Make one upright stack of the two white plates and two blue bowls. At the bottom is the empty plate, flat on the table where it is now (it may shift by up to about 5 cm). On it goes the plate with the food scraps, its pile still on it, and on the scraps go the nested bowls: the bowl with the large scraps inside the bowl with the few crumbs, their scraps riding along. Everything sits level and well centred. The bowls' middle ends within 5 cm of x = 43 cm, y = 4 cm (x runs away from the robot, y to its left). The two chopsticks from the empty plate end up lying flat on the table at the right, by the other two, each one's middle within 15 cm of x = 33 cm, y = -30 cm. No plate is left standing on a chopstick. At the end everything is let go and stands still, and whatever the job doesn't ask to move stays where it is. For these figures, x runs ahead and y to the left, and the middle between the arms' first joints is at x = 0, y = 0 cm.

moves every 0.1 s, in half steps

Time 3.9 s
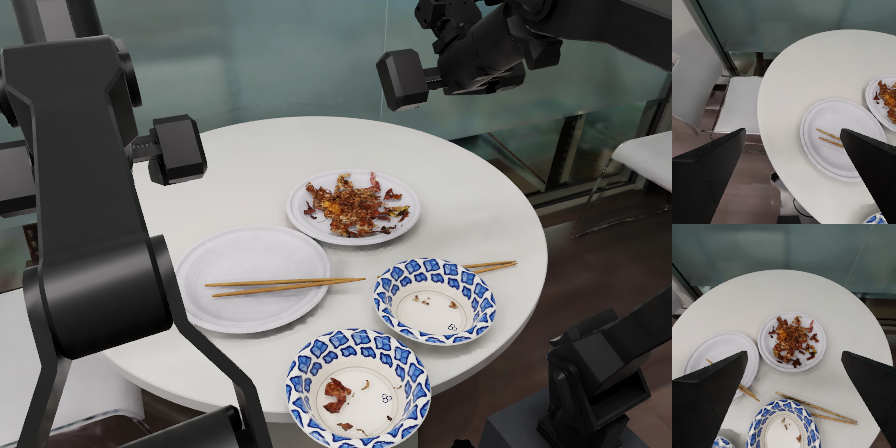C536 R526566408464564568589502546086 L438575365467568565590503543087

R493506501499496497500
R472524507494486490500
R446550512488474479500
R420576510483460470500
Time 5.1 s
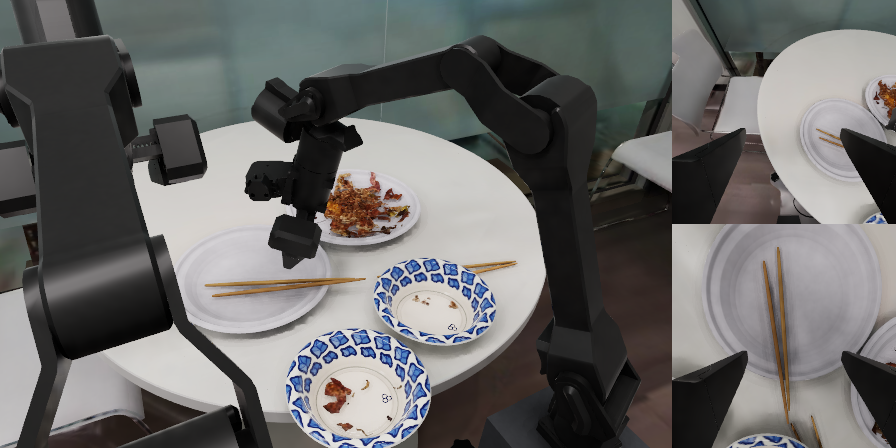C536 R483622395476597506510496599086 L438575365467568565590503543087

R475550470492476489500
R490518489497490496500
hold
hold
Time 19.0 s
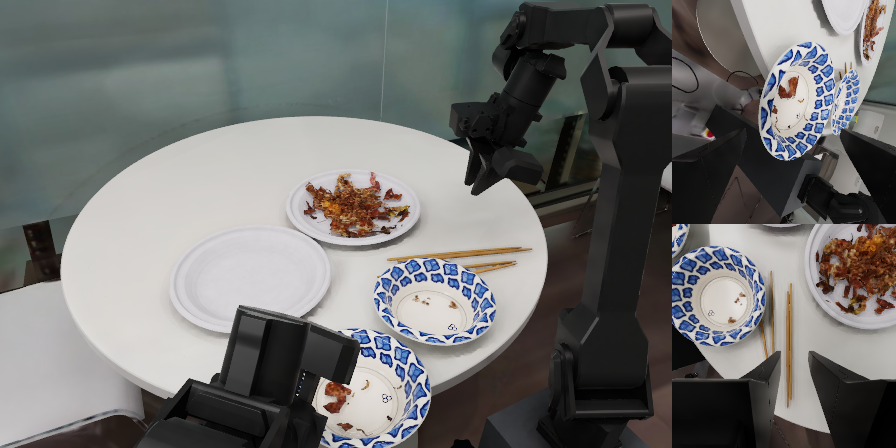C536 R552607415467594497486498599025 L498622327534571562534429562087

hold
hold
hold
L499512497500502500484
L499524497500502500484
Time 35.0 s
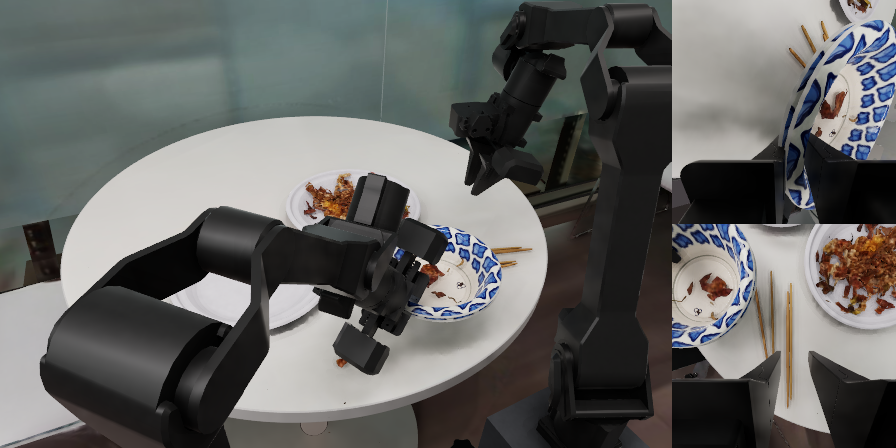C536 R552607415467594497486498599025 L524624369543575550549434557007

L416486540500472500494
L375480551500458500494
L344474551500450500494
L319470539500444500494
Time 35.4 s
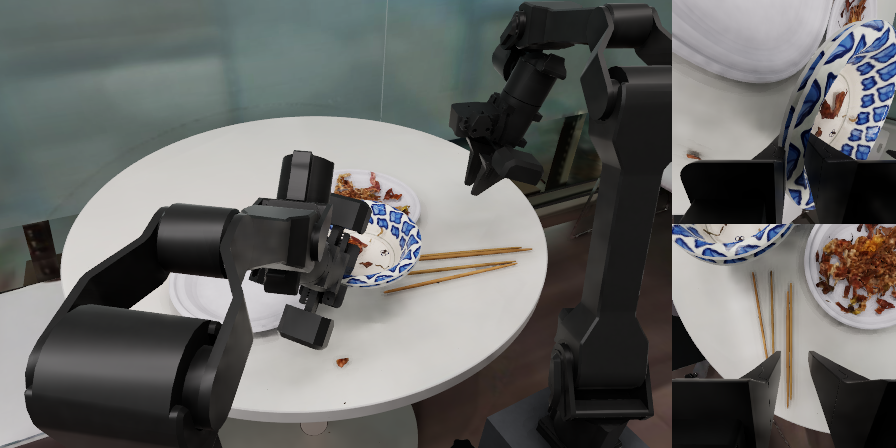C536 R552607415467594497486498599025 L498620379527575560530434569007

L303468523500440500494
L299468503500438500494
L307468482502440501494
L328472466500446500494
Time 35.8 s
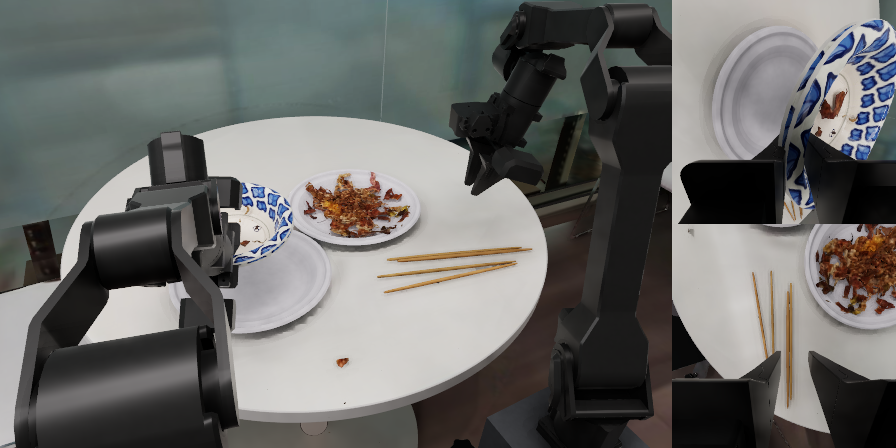C536 R552607415467594497486498599025 L460614380499575566499434575007

L357476460500454500494
L394482462500466500494
L437490474500480500494
L476494491500492500494
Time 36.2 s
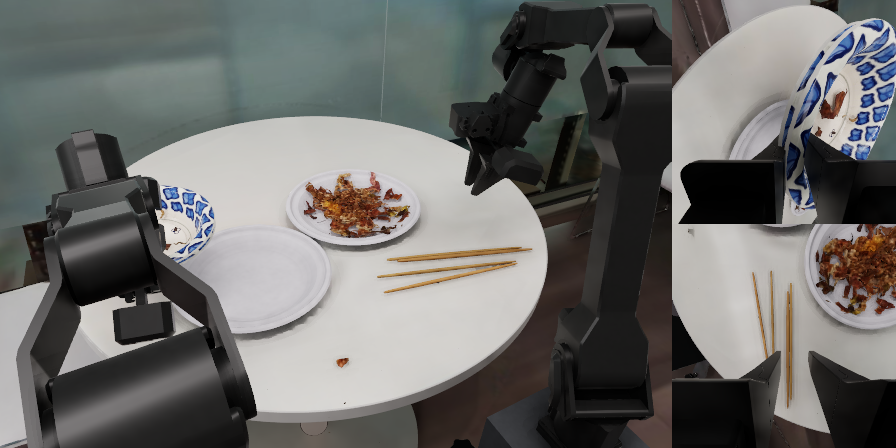C536 R552607415467594497486498599025 L441611374485576564483434574007

L496498498
hold
hold
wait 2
R497502501501500498500
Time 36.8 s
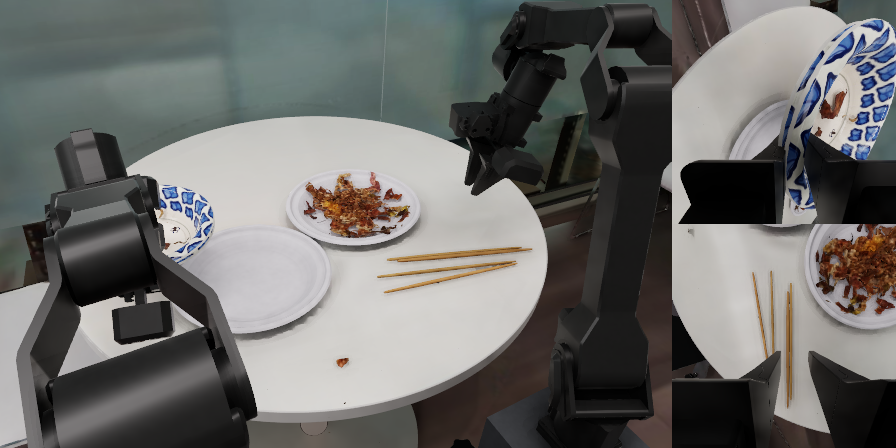C536 R552607415467594497486498599025 L441611374485575564483434574007

R494508504504498497500
R488516507507496495500
R481524511511496492500
R473532514516494490500
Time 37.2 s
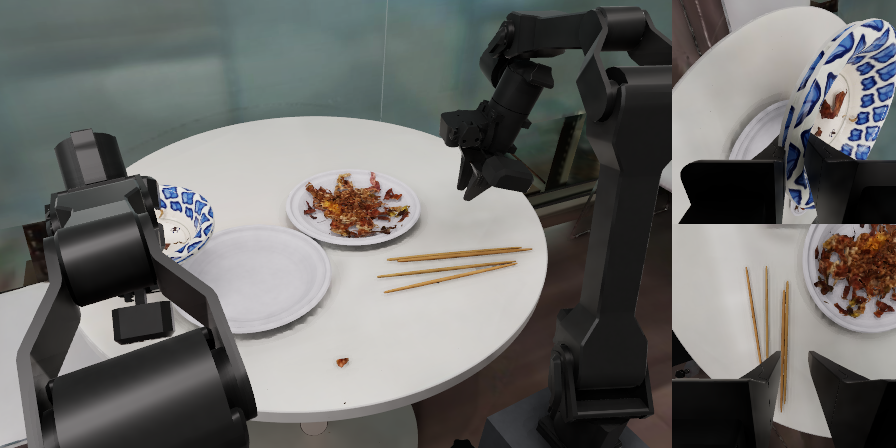C536 R549611417471596502483493598025 L441611374485575564483434574007

R468536516519494489500
R464538516521494488500
R460538514524494487500
R455538514526496488500
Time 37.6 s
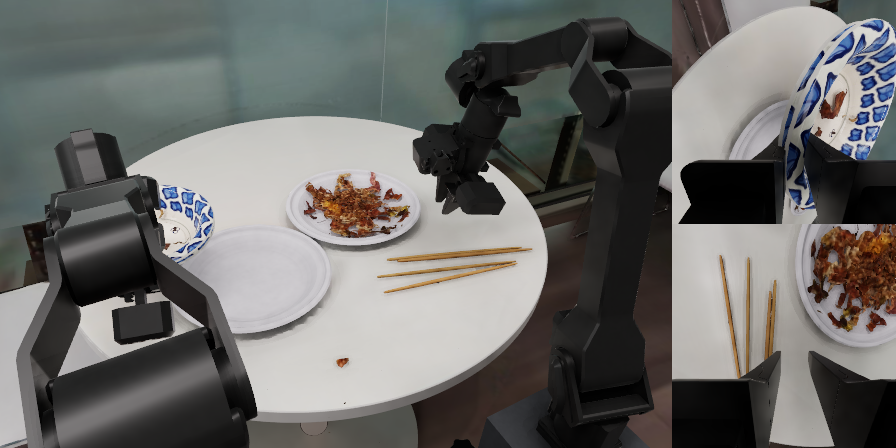C536 R541619419479597515478480595025 L441611374485575564483434574007

R453536511528496489500
R450532507530496492500
R450528503531496495500
R450524498530498497500
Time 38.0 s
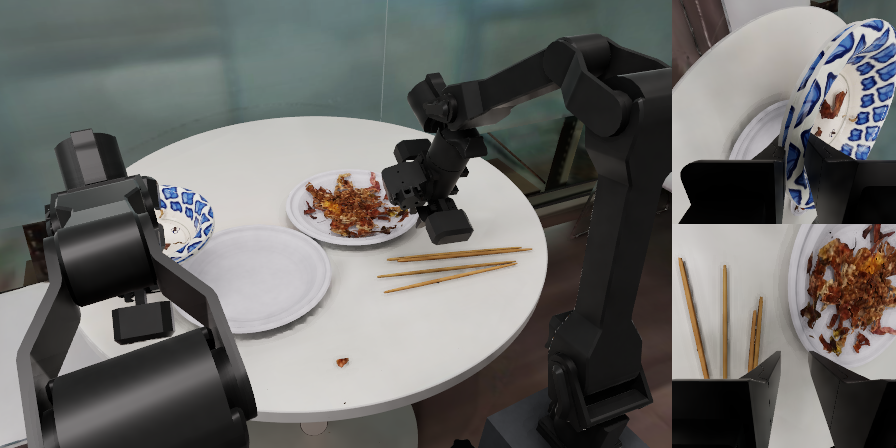C536 R531626420483592534473462589025 L441611374485576564483434574007

R453520495530498499500
R458514491526498501500
R461510488525500503500
R465506485522500504500
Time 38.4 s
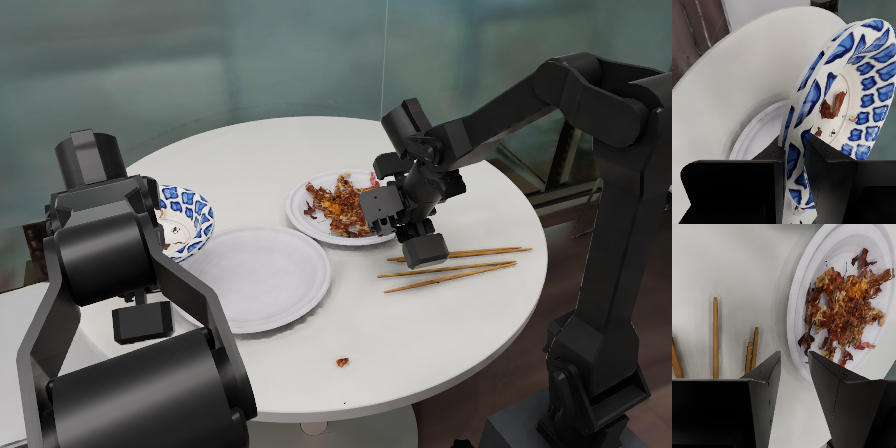C536 R523629418482585550473447580025 L441611374485576564483434574007

R471504486521500503500
R479500488516500503500
R486500489512500503500
R490500493507500503500
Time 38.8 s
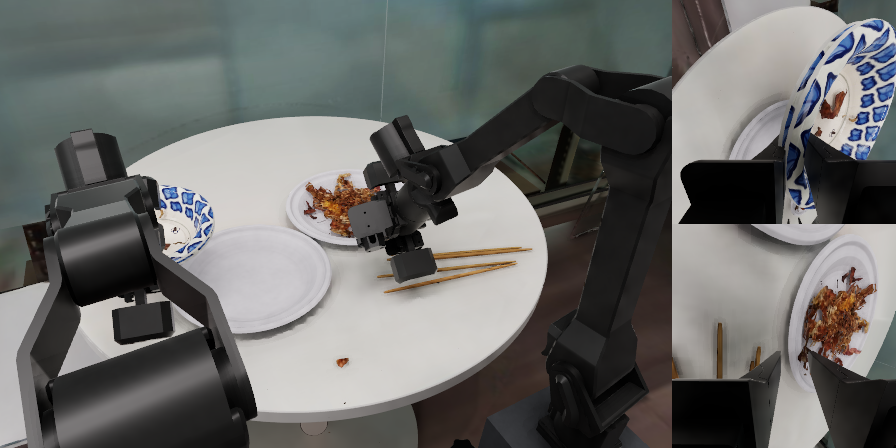C536 R519630416480579558474438574025 L441611374485576564483434574007

R495500497
hold
hold
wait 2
R497508505
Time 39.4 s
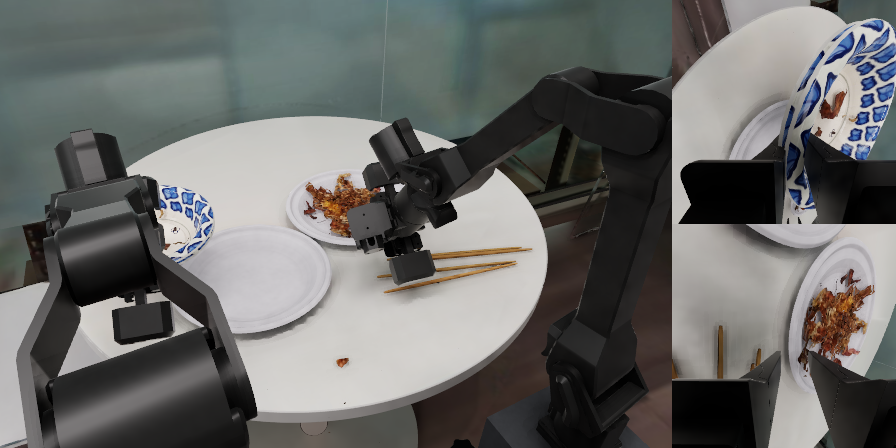C536 R519630416480578559474438574025 L441611374485576564483434574007

R495518515
R493522519
R493522519
R493520519
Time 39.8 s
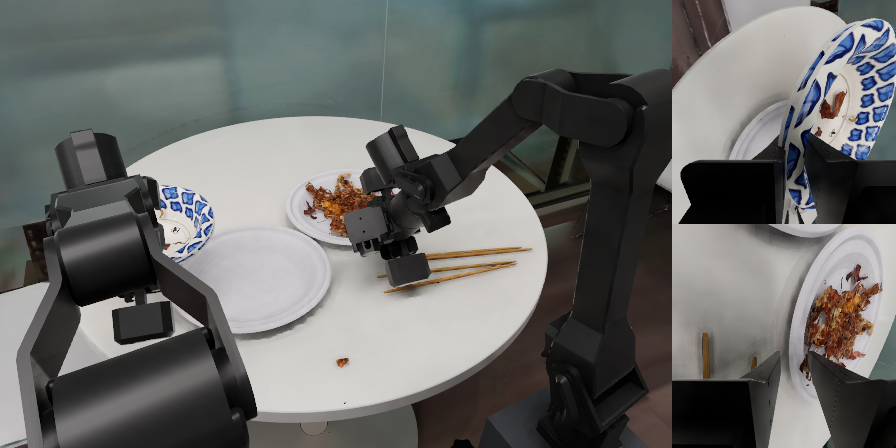C536 R518634419480578559474438574025 L441611374485576564483434574007

R495522520
R496514513
R496508513502500501495
R495508515502500501495
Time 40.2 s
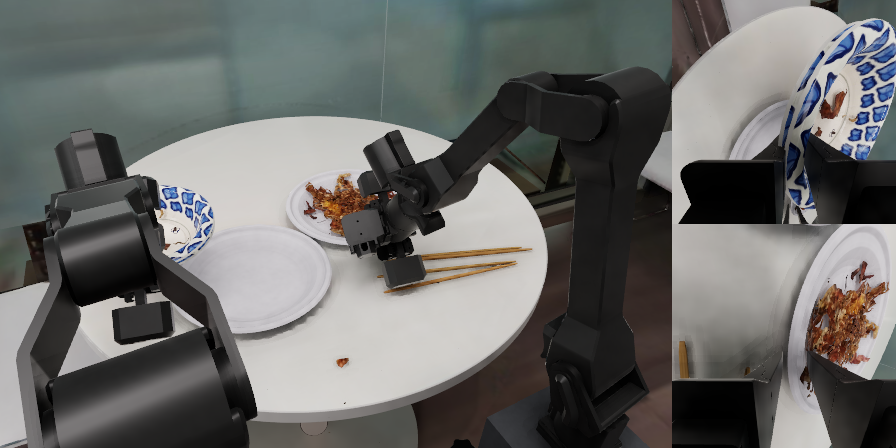C536 R517637422480578560475437573020 L441611374485576564483434574007

R496506513
R495502511
R498502504500500500479
R500502500500500500479
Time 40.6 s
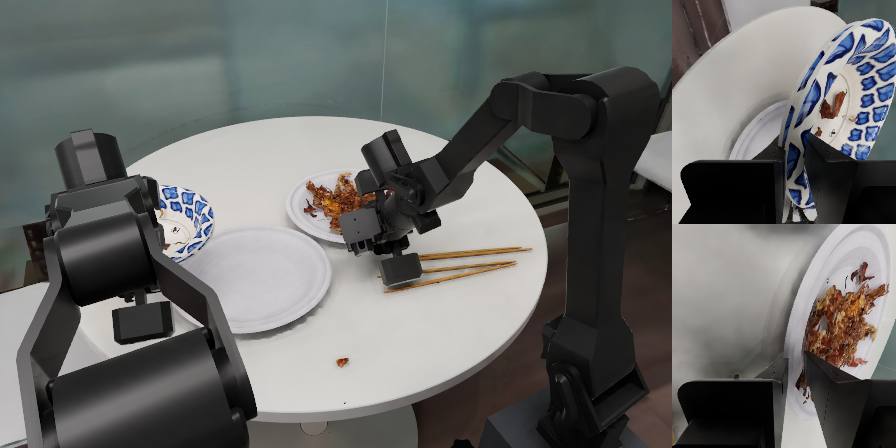C536 R516637424479577560475436573011 L441611374485576564483434574007

R501504498498500499489
R502506496498500499490
R501502498498500499490
R503502499
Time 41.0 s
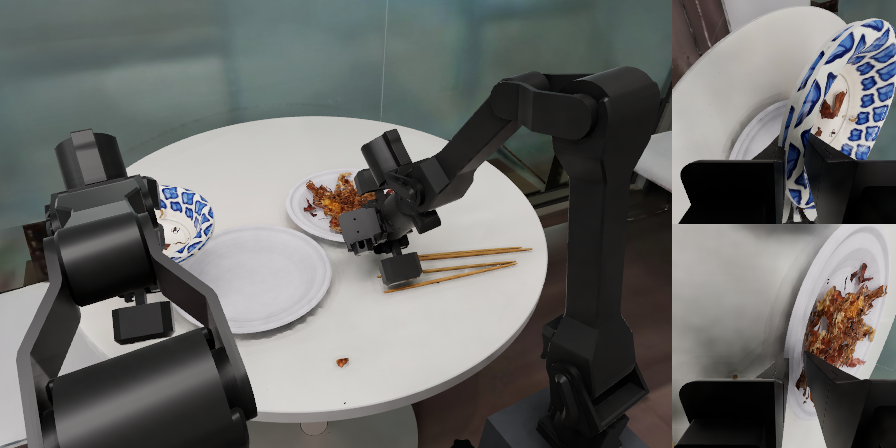C536 R516637424479577560474436573010 L441611374485576564483434574007

R501496498504500500490
R501488498510502503490
R502480501515502505490
R501474503521500508491
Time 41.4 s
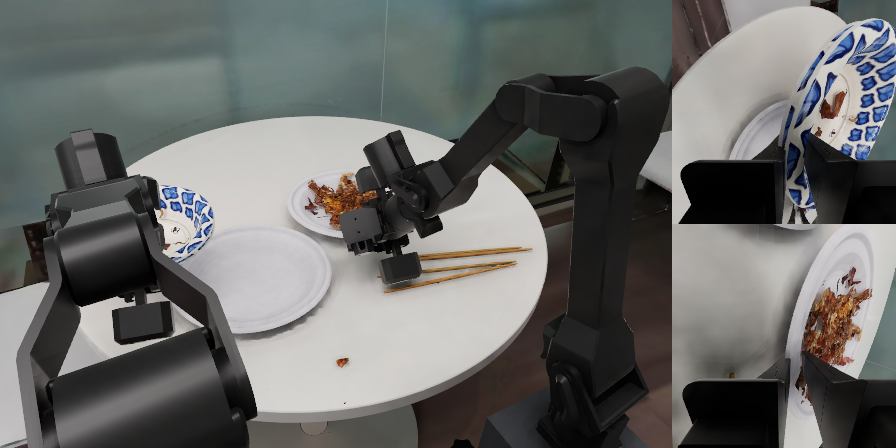C536 R516634424477572566477430568008 L441611374485576564483434574007

R501470503523500507492
R499470502523500507493
R501468503525500508494
R499470502525500508500
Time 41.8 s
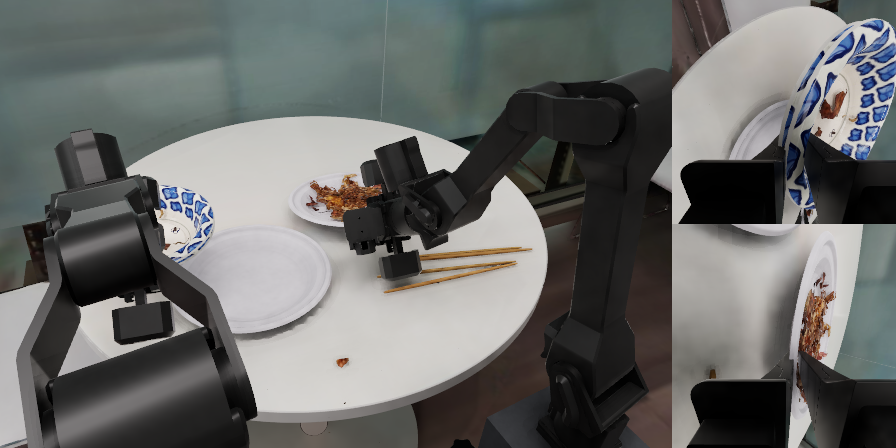C536 R516628425474558577481419555003 L441611374485576564483434574007

R500472500523500507500
R501470498522500509500
R501468498522500509500
R500476500513500504499
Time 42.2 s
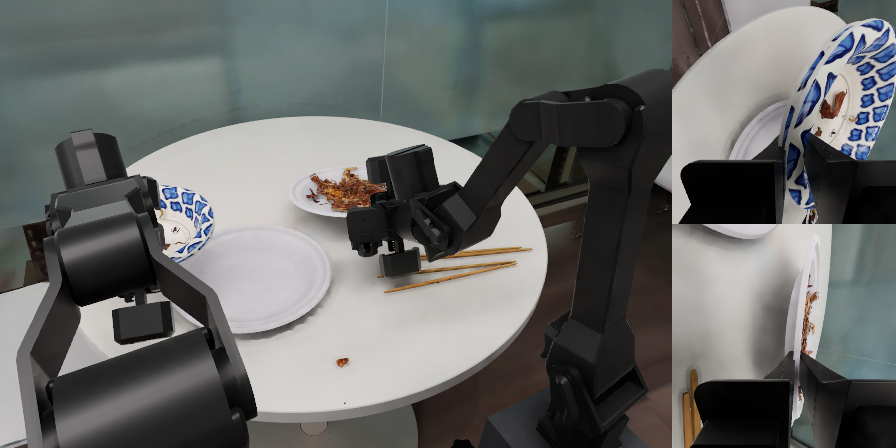C536 R516623425471545585485411542001 L441611374485576564483434574007

R500478500512500503499
R499480497512500503499
R501484498508500502499
R499490502
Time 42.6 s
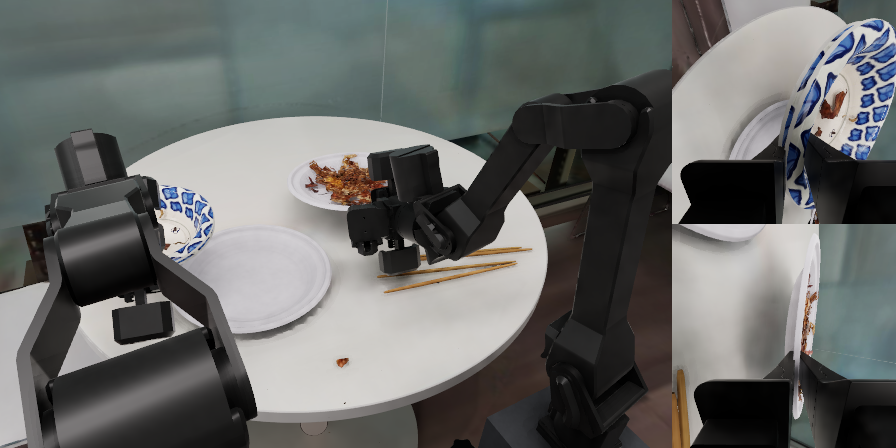C536 R516620425471540587486408537001 L441611374485576564483434574007

hold
R497496501
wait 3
R480500486502494501499
R437502443500474500499
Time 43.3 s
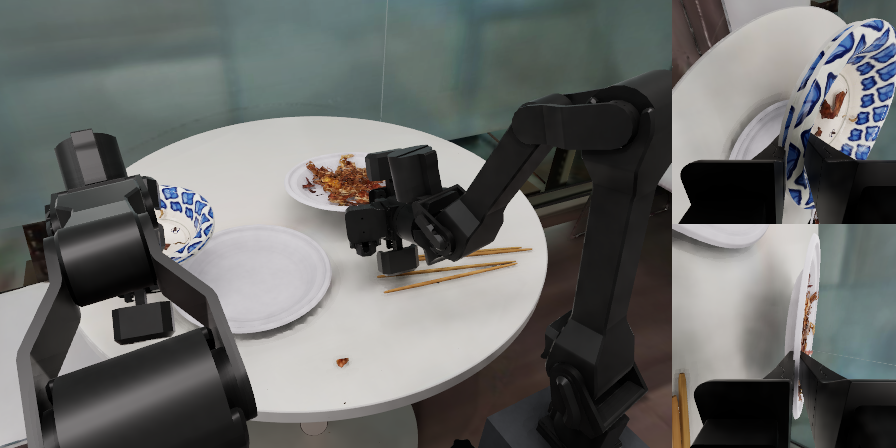C536 R513620422467539586485408536001 L441611374485576564483434574007

R390504387500452500499
R369506344500436500499
R382506325500434500499
R412506342498442499499
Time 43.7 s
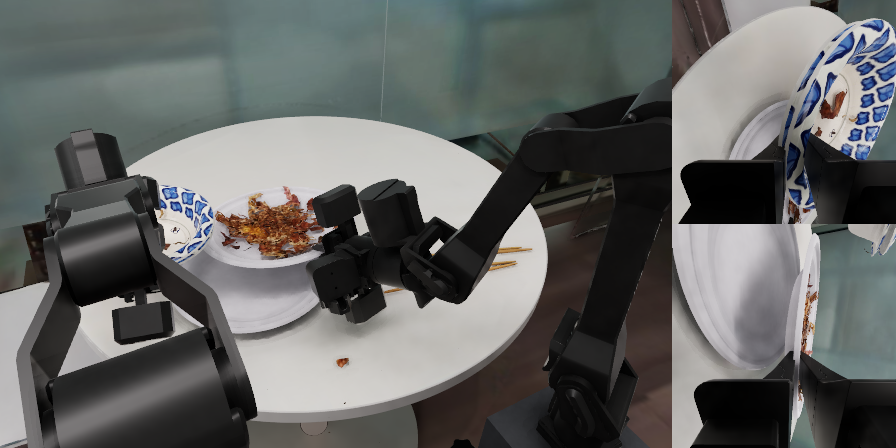C536 R490620392435539565472408528001 L441611374485576564483434574007

R449504393498462499499
R483502456500484500499
R498500490
hold
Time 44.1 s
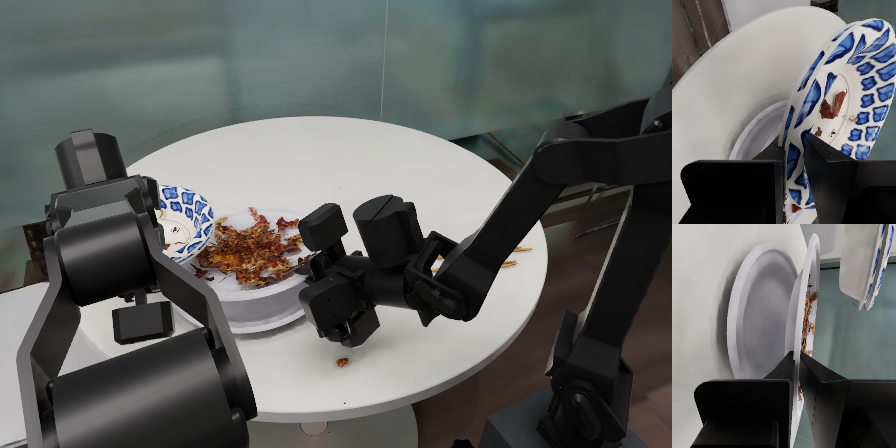C536 R486620383428539557469408524001 L441611374485576564483434574007

hold
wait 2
R500506500497500496499
R500514500495500493499
R497522501491500487499
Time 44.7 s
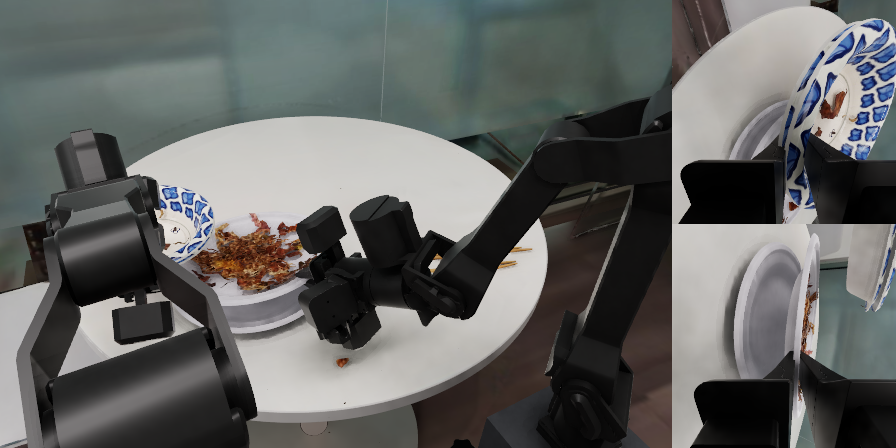C536 R486622383429543556465410526001 L441611374485576564483434574007

R496528500488500483499
R496524500491500487499
R496524503489500486499
R496528505485500481499
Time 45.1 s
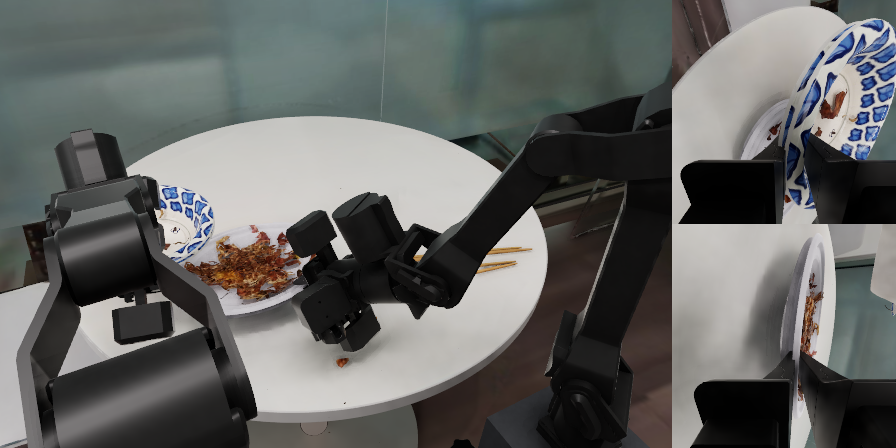C536 R485627383434554552456416533002 L441611374485576564483434574007

R496522503487500485499
R497522501487500485498
R496526503485500481497
R496524503487500485497
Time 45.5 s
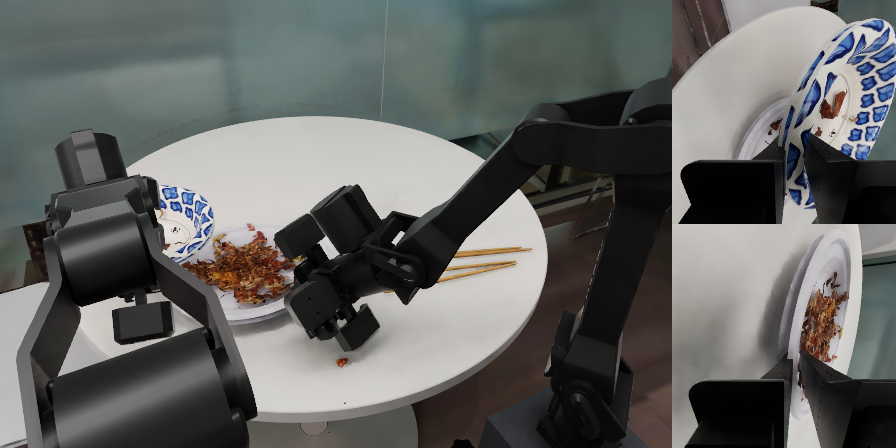C536 R484631383441566547448425540005 L441611374485576564483434574007

R500520500490500489500
R500510500496500494504
R500504500
R503504499498500499506
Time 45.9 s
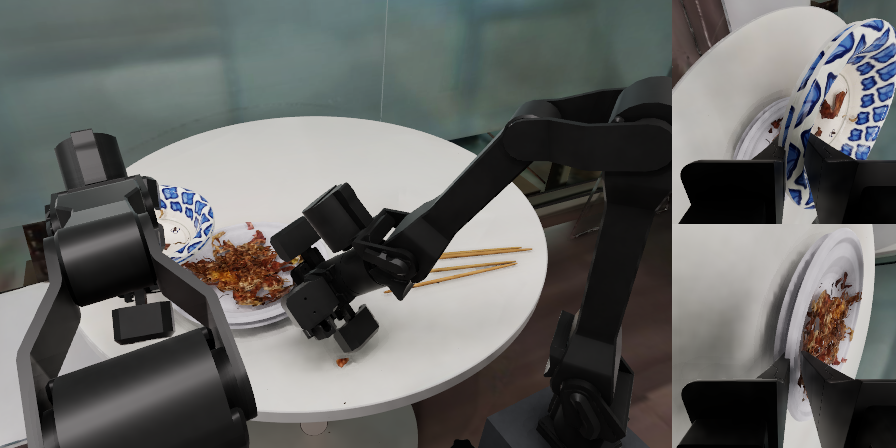C536 R484633383444569545445428542009 L441611374485576564483434574007

hold
R504500495498500499508
R505496494500500500507
R514496489500500500507
